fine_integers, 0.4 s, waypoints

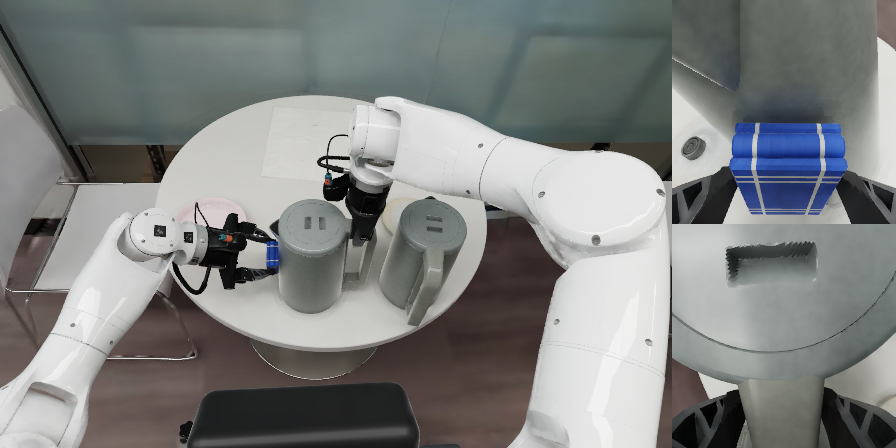R 503 -117 213, 1 6 -100, 99 -10 0, 34. L 506 59 126, 23 -77 -60, -94 -1 -35, 51. Camera 7 4 870, 62 -9 -78, -6 -100 7
50313,-11658,21311,-23017,-20765,-687,3393,50636,5858,12554,16337,-19256,11618,5111

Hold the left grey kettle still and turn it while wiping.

50341,-11677,21315,-23015,-20768,-679,0,50337,5484,7380,16149,-18923,11748,1072
